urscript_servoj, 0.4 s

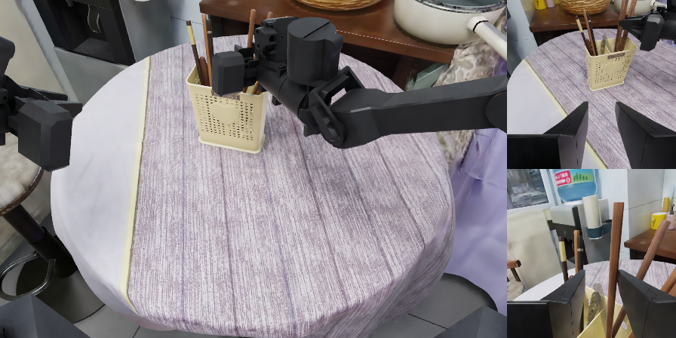R joints -12 115 76 33 16 10, 438 24 220, 85 52 -9, 50 -85 -15, 28. L joints 29 44 53 -38 0 0, 234 239 267, 74 -45 -50, -52 -86 0, 24. Camera -95 2 550, 63 1 -77, 2 -100 1
servoj([-0.2060, 2.0084, 1.3331, 0.5808, 0.2772, 0.1779]) # right
rq_move(171) # right
servoj([0.5011, 0.7724, 0.9202, -0.6704, 0.0079, 0.0061]) # left
rq_move(184) # left

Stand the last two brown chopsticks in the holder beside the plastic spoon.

servoj([-0.2027, 1.7730, 1.1399, 0.4757, 0.2104, 0.1771]) # right
rq_move(170) # right
rq_move(183) # left
